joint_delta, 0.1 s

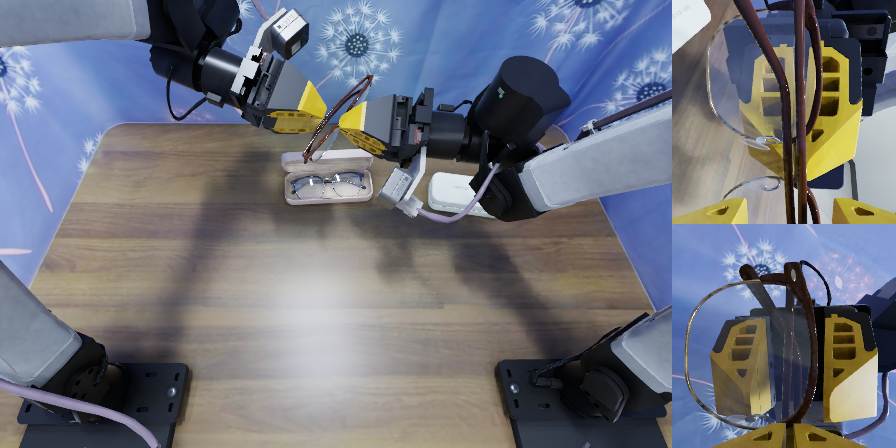R joints 27 101 36 70 -57 -109, 286 -8 209, 11 99 6, -39 -1 92, 2. L joints -19 108 82 -52 76 12, 297 34 215, -27 -93 -25, -45 -10 89, 29. Camera -14 12 498, 48 -1 -87, -1 -100 0

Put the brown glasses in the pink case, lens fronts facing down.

R500500500500500500498 L482503497506497493499
